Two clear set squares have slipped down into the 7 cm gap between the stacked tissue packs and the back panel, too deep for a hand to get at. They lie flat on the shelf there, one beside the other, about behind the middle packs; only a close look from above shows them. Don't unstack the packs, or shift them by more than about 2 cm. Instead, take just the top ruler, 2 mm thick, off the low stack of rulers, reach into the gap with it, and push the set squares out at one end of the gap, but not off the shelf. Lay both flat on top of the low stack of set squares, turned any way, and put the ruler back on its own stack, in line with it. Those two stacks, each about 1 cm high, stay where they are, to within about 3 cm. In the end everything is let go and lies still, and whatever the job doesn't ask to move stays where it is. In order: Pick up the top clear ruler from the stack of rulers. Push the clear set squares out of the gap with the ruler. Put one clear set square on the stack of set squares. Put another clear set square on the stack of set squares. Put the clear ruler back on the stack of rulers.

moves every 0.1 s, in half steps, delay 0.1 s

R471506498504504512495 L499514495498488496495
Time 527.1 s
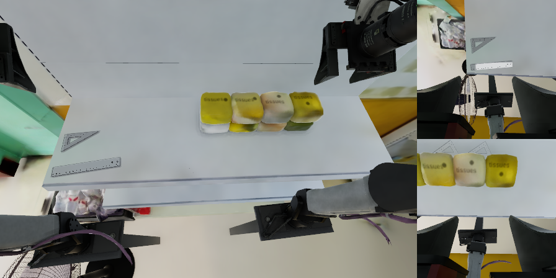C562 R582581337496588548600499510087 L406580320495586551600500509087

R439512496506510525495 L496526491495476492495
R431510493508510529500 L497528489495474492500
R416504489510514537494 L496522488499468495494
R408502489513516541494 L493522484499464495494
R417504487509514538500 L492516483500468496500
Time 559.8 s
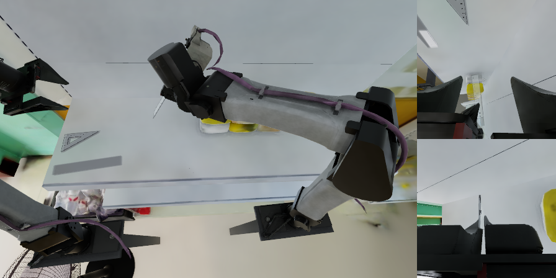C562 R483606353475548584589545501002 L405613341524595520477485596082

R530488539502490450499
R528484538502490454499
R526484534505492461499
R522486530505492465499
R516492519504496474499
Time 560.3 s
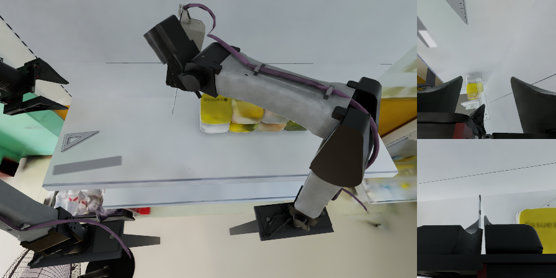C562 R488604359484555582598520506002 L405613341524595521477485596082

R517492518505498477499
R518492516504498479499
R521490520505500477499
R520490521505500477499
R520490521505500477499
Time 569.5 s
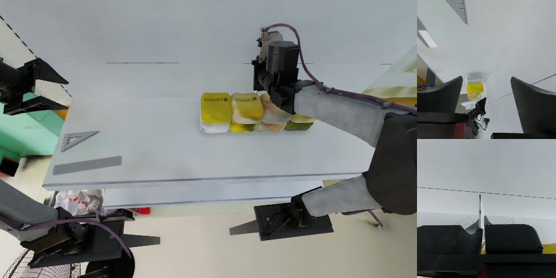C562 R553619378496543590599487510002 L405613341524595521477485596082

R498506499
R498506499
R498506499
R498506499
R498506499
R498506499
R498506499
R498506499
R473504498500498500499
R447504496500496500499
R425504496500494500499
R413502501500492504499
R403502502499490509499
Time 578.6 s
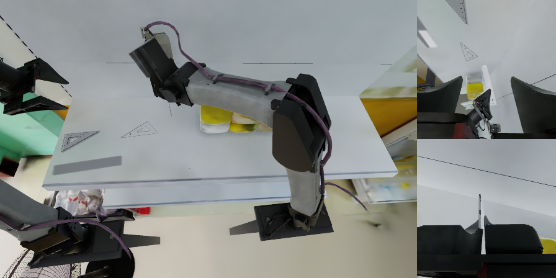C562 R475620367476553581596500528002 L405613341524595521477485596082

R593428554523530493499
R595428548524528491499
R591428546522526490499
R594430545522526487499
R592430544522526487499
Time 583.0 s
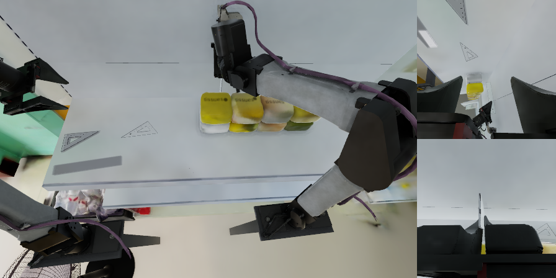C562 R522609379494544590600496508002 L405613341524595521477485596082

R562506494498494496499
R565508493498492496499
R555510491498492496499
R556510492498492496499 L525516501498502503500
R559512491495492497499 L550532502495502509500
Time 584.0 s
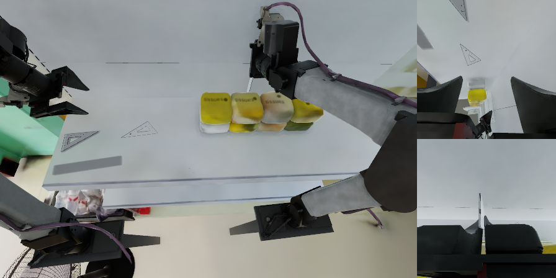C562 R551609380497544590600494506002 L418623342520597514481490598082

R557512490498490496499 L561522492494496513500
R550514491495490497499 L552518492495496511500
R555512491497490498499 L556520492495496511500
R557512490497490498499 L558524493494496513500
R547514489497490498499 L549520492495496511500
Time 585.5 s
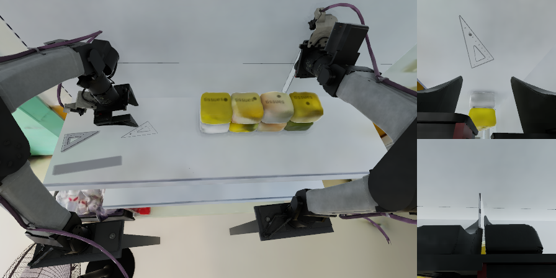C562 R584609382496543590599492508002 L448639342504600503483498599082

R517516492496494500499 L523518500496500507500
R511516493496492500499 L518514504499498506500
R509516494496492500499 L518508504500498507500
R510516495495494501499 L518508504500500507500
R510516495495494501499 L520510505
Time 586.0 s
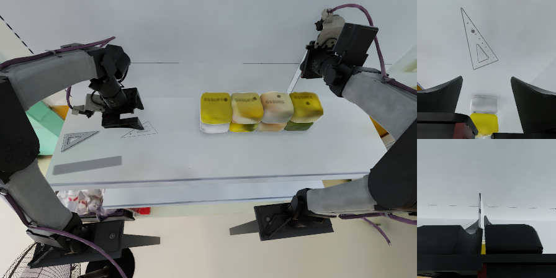C562 R588609382496543590599492508002 L451642342502600500483500599082

R509516496495494501499 L516510505
R505516496495494501499 L510506506
R499516497495494501499 L508502507
R497516498495494501499 L508500507
R497516498495494501499 L506500506
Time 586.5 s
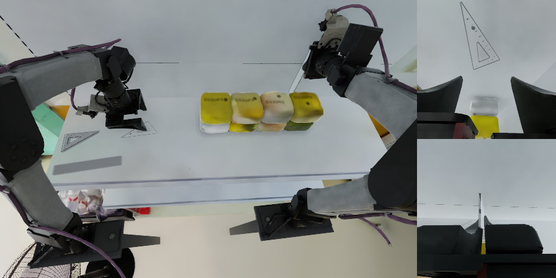C562 R589608381496543590599492508002 L453643342501600500483501599082

R497516498495494501499 L507502504
R498514499 L505502503
R498510499 L502502504
R498504499
hold
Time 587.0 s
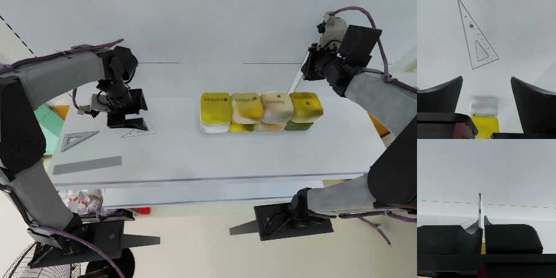C562 R589610381493545589599493511002 L454643342499600500484500599082

hold
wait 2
R501518494502502497499 L500518493498498499500
R500532488504502493499 L498532487
R499544483502502492499 L496544476496496500500
R499550478498502492499 L493548465490496501500
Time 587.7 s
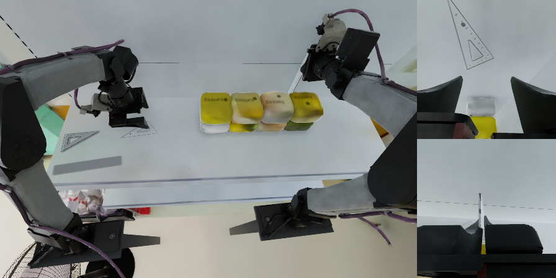C562 R589612381493543590599491512002 L454645344500600504483496598082

R500536484502502492499 L495542469492496502500
R501526487501502494499 L497532475493498500500
R498526487 L497530475493498500500
R499524490 L496528479493500500500
R501524491 L496528479492500502500
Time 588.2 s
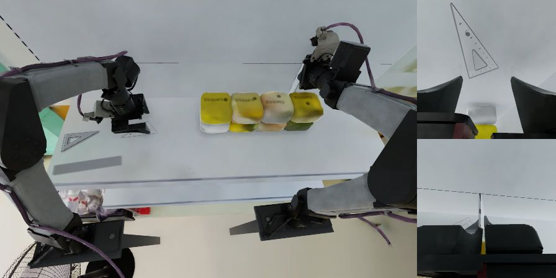C562 R589618380494542590599489512002 L454650343500600503481497598082

R499522490 L496530479492500502500
R499520490 L496532479492500502500
R500518493 L495528478492500502500
R500518493 L493524477492500502500
R500516493 L495520478493500500500
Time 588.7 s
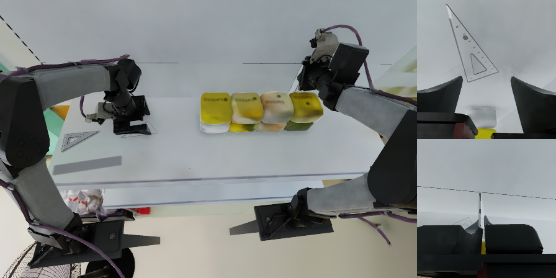C562 R589618379494542591599489512002 L454652343500600503481497598082

R500518493 L495518478493500500500
R499514495 L493518477492500502500
R498508496 L495516478492500502500
R495508497 L494512482495500501500
R495506497 L497508486
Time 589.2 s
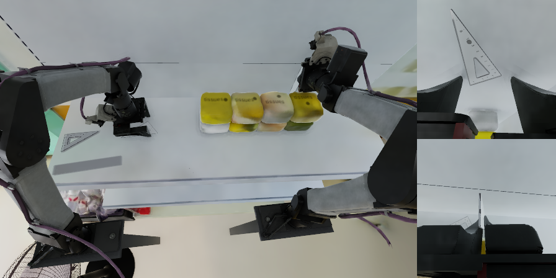C562 R590620379496542591599487511002 L454654341499600501481499598082

R496506495 L498504492
R498506496 L499502495
R498506496 L499502495
R498506496 L499502495
R498506496 L499502495
R498506496 L499502495
R498506496 L499502495
R499506497 L499502495
R499506497 L499502495
R499506497 L499502495
R499506497 L499502495
R499506497 L499502495
R499504497 L499502495
R499504497 L499502495
R499504497 L499502495
R501504498 L499502495
R501504498 L499504495
R501504498 L499506495
R501504498 L499506495
L499506495
L499506495
L499506495
L499506495
L499506495
L499506495
L499506495
L499506495
L499506495
L499506495
L499506495
L499506495
R500504500 L499506495497500501491
R500506500 L499504495497500501491
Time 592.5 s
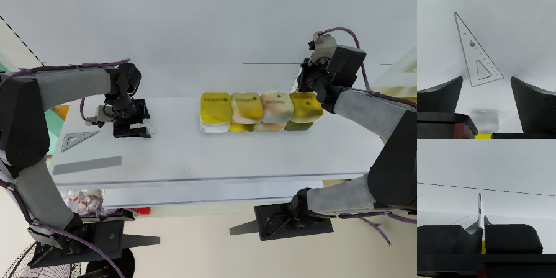C562 R589620379496542591599487511002 L454654341500600501481499598081

R500506500 L499504497497500501460
R500508500 L499504497499500502465
R500508500 L499504497499500502481
R500508500 L498504496499500502484
R500508500 L498504496497500501484
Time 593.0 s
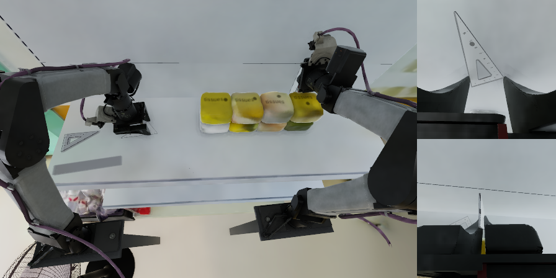C562 R589620379496542591599487511002 L454654341500600501481499598057

R500508500 L498504496497500501484
R500508500 L500494500
R500508500 L501486503
R500508500 L501484505
R500508500 L500478507
R500508500 L503472511
R500508500 L502468513
R500508500 L504462516508500498490
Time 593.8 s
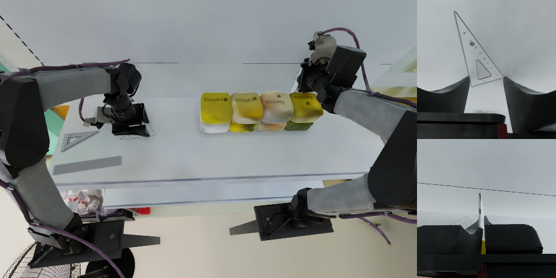C562 R589620379496542591599487511002 L453654339499600497481503598057

R500508500 L505456519509500496490
R500508500 L505454519511500497490
R500508500 L505454522511500497490
R498508499 L506456525512500496490
R498508499 L507456527514500497490
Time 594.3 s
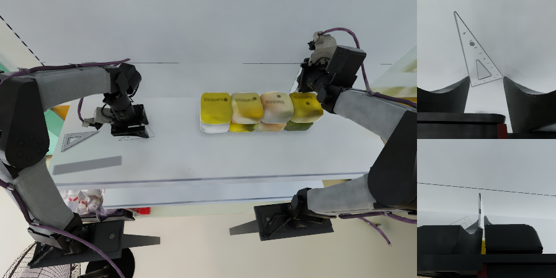C562 R589620379496542591599487511002 L453654337498600494481505598057

R500508500 L508456529514500497490
R500508500 L507456527514500497490
R500508500 L506460525514500497490
R500508500 L504470516509500496490
R500508500 L502482508
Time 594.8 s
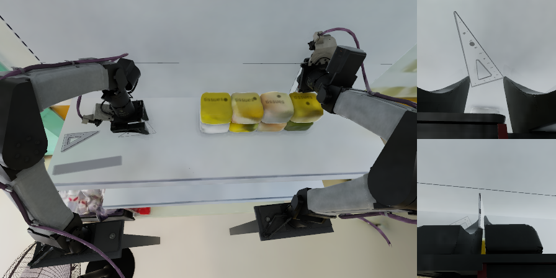C562 R589620379496541591599487511002 L453650340499600499481501598057

R500508500 L501494503
R500508500
R500508500
R500508500
R500508500
R482508499 L475484494
R464506497 L451468489
R448506497 L433454487
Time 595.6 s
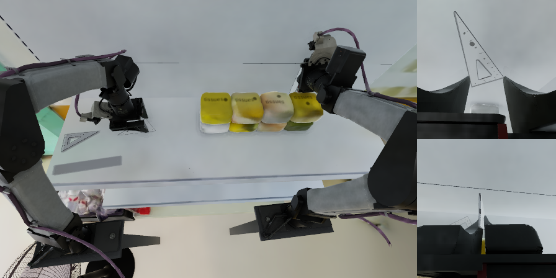C562 R589620379497541591598485510002 L451647339499600499480501598057

R435506495 L419464486
R425504496499494506499 L417480482500506500490
R429502497499494509499 L429498478497508501490
R427502498499494509499 L428512468495508501490
R422500497500494512499 L423520465493508500490
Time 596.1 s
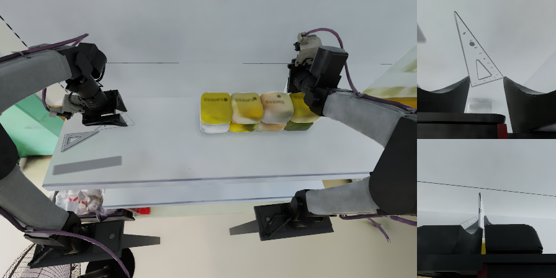C562 R580620378499542591598482509002 L437639339499600503478497598057

R425500496500494512499 L426520467493508500490
R423500495500494512499 L425520469495508501490
R420500496500494512499 L426520467495510501490
R422500497500494512499 L430520469496510500490
R422500497499494513499 L426520471497510501490
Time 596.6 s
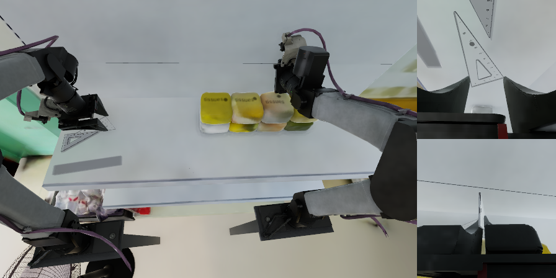C562 R570620377499541591598481510002 L421640335499600501479499598057

R419500498497494512499 L423520472497510501490
R420500501499492513499 L431518475497508501490
R418498504499492513499 L428520475497508501490
R415498505499492513499 L424522475496508500490
R414496504501492514499 L430522476496508500490
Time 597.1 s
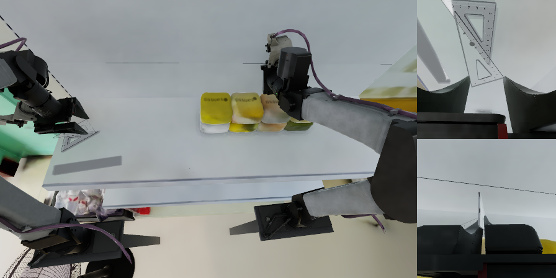C562 R559620376500541591598480509002 L404641331499600502479498598057

R405496503500490516499 L456522485496508500490
R397496503500490516499 L483522494497510498490
R387496504500490516499 L494522499497508498490
R384494502498490515499 L494522499497504498490
R385494500498490515499 L495522501
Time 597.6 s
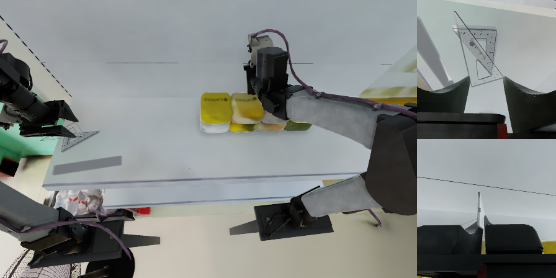C562 R547620376499541591597479511002 L399641329498600502482498598057

R385494500500490516499 L495522501
R383494499500486516499 L497520498
R382494501499484518499 L498516499
R379492499499478518499 L498508499
R377492495499474518499
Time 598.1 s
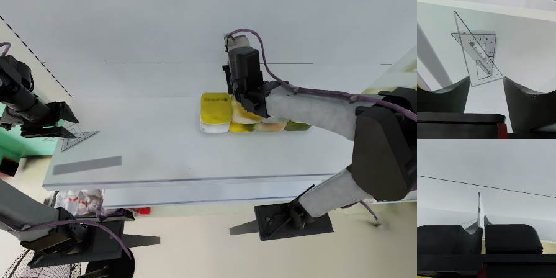C562 R531620375497542591597479513002 L398643329499600500482499598057

R375494494499470518499
R371496492497468517499
R368496490497462517499
R366496486495458516499
R365496483495454516499
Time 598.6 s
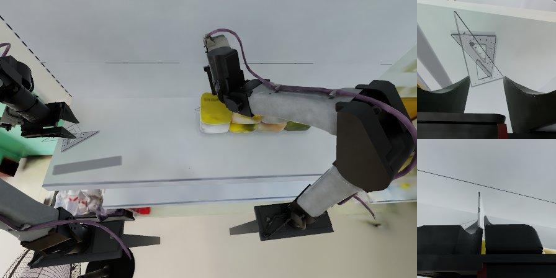C562 R516621374487541590595479524002 L398643329499600500482499598057

R361496479495450516499
R363496471494446513499
R363498464494444513499
R364496455494446513499
R366496447494448513499
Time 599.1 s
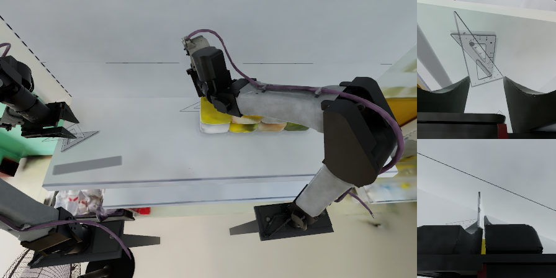C562 R502621372471542586589480540002 L398643329499600501482499598057

R369496442494454513499
R377498441494462513499
R380498443495470511499
R384498444494476510499
R390496442494480510499
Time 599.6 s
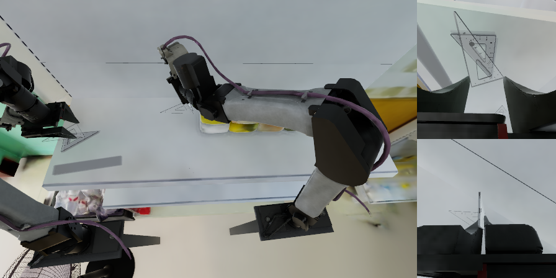C562 R484621363456542579581481556002 L398643329499600501482499598057

R395494446494484510499
R398494445495486511499
R399494446495488511499
R422496459495490511499
R425496461493490512499
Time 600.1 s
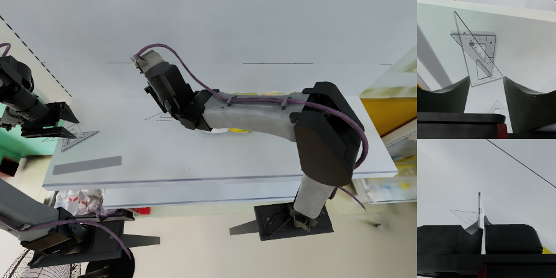C562 R471621355453542577578480559002 L398643329499600501482499598057

R427496463493490512499
R420496458494488513499
R429496464494488513499
R435496468493488512499
R439496470493488512499
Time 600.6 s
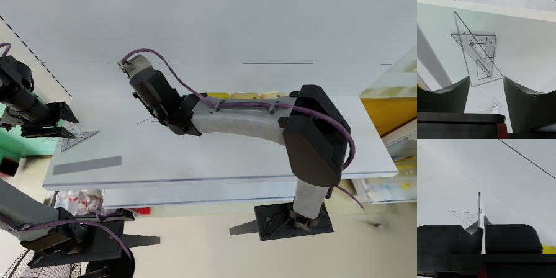C562 R466621352453542577579480558002 L398643329499600501482499598057

R436496466493488512499
R435496465494486513499
R436496466493486512499
R438496467493486512499
R436496466493486512499
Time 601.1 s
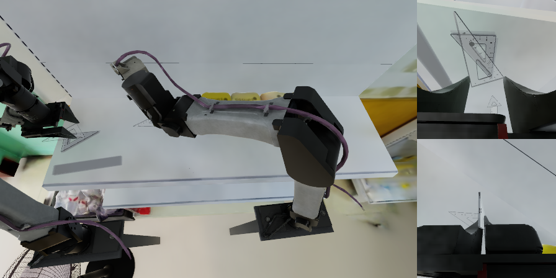C562 R463621350453542577579480559002 L398643329499600501482499598057

R442496469493486512499
R445496471493486512499
R450496474493488512499
R452496475494488513499
R452496475495488511499
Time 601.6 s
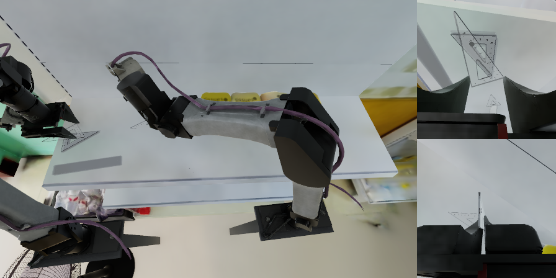C562 R461621349453543577579481559002 L398643329499600500482500598057

R453498476494486510499
R460498478494488510499
R473498486495490509499
R482498491497494505499
R489500495
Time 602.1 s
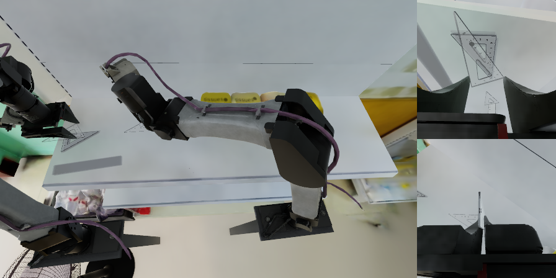C562 R456620346448542574577485562002 L398643329499600500482500598057

R494500499
hold
hold
hold
R512478507 L503518502
R522456514 L504538505500502500490
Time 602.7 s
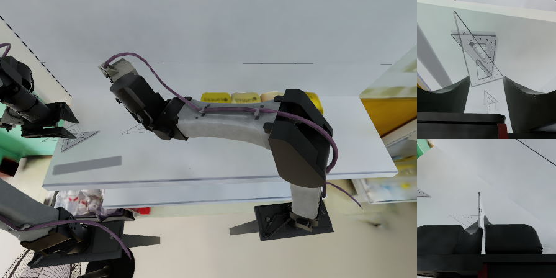C562 R455620346447542573576486563002 L398644330499600501482499598057

R522456514 L504532500
R539444524503506502499 L507522497
R551434531504512505499 L504510500
R557430533506514506499 L505508503
R562430540509520505499 L506508501
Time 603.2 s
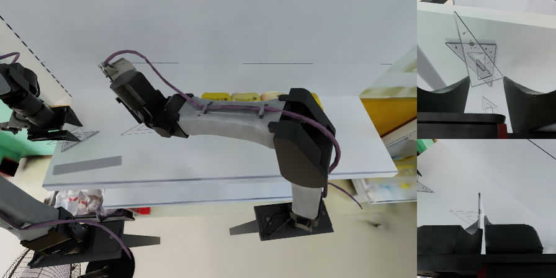C562 R456620344445546569574489566002 L398649330499600501482499598057

R566430542511522505499 L506508501
R567430543514524504499 L505506503
R567428543514524504499 L505504503
R568428546517524503499 L505504503
R568426546517524503499 L505504503
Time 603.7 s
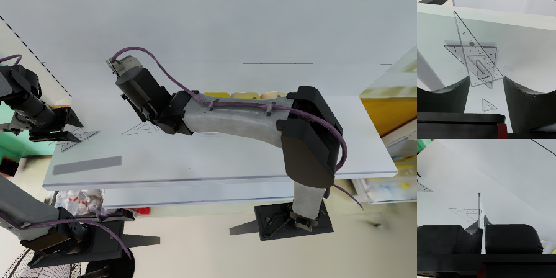C562 R459620345446548569576493564002 L398650330499600500482500598057

R570426547518526501499 L504504500
R567426548518526501499 L504504500
R564426546521524501499 L506502501
R559424545521522501499 L505500503
R557426544521522501499 L505500503
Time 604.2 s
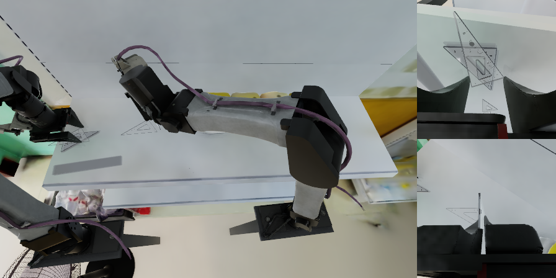C562 R461620345448549570578494562002 L398651330499600500482500598057

R556426543521522501499 L505500503
R556426543521522501499 L503500502
R556426543521520501499
R547426538521518501499
R533434527518514501499
R518452513512508503499
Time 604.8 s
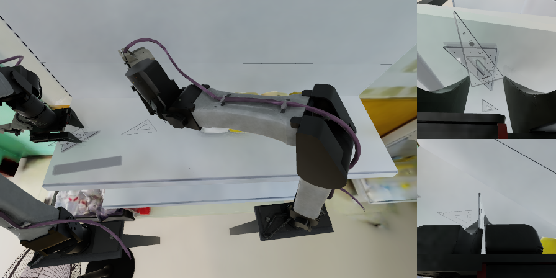C562 R467615350453546575582491557002 L398651330499600500482500598057

R509476508506504501499
R502494504
hold
hold
hold
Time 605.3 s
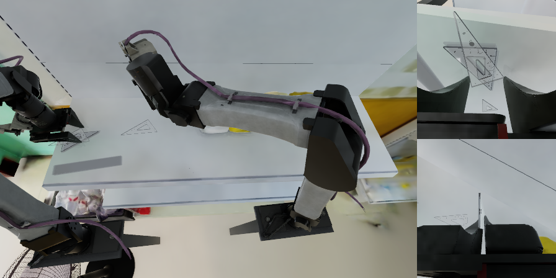C562 R469611351455542579584489554002 L398651330499600500483500598057

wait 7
L500500500500500500524
L500500500500500500524
L500500500500500500518
hold
hold
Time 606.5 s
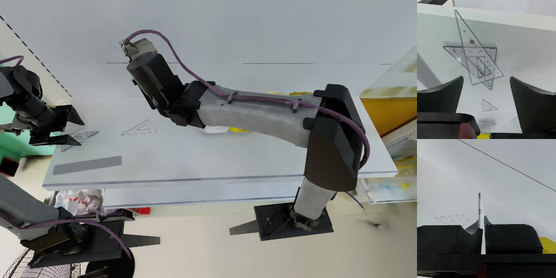C562 R469611351455542578584489554002 L398651330499600500483500598079

hold
R524496510499510502499 L498492503
R549492520498522503499 L499484506
R571486529497530505499 L504454505
R585482530497536505499 L510426506
R581480528498536508499 L536432515
R576484525499534506499 L557446525510498503500
R563490520497530505499 L561456523510496503500
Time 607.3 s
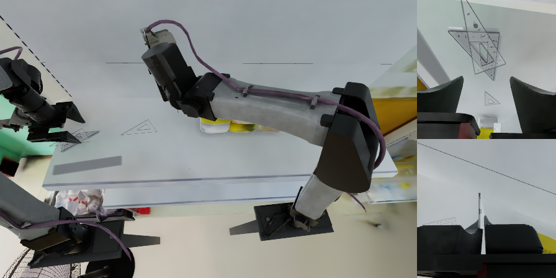C562 R480608357466543584591493541002 L403646330501600497485504599079

R543496510499522502499 L565462521510492503500
R526498504499514502499 L567466520510490503500
R515500498500508500499 L573470519508490502500
R514500497500506500499 L577474516506490501500
R514500497501506498499 L575476515506490501500
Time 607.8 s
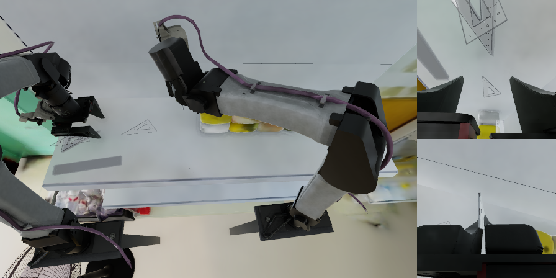C562 R485607359472543586594495533002 L420644334500600498486502599079

R514500497501506498499 L574476517506490501500
R511500497 L575476520507490500500
R508500498 L574476521507488500500
L570478524507490500500
L547480519504490500500
